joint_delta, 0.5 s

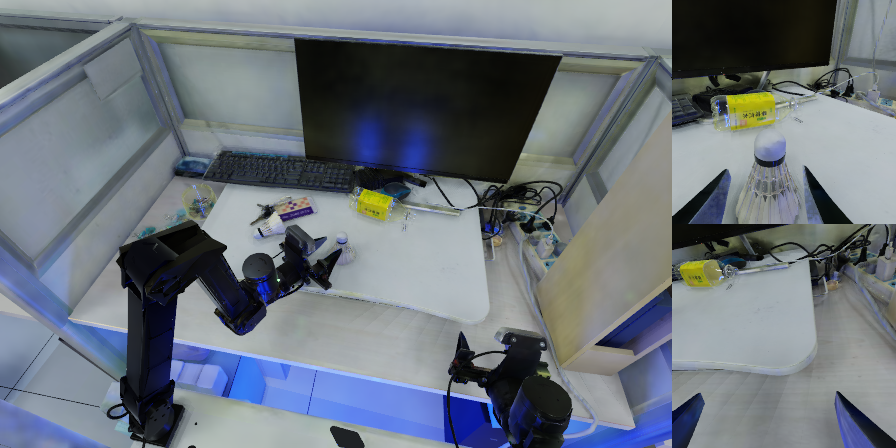R joints 4 4 1 -15 -7 9, 227 -268 51, 93 16 -33, 11 -98 -18, 88. L joints -29 116 31 86 8 -4, 385 59 63, 80 -60 1, -60 -80 10, 49. Camera -93 -57 686, 65 14 -74, 20 -98 -1

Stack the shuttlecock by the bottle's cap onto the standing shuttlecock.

L445393431430311305501
